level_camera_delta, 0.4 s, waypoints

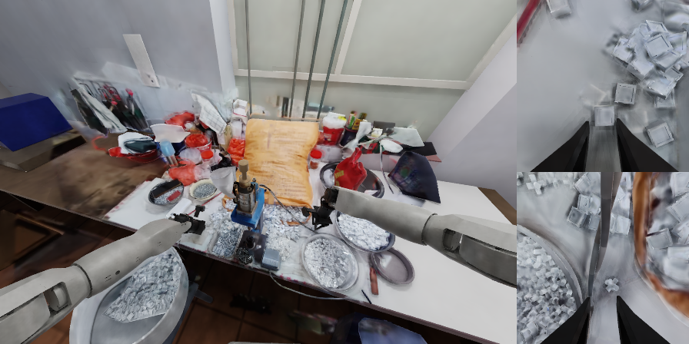R 289 776 435, -22 96 -15, 0 16 99, 28. L -315 819 451, 11 91 41, 97 0 -25, 30. Base. Camera 832, 0 67 74, 100 1 0

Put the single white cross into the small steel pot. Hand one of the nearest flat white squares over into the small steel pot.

R500503505501487501499 L500500500500500500501 B500500500
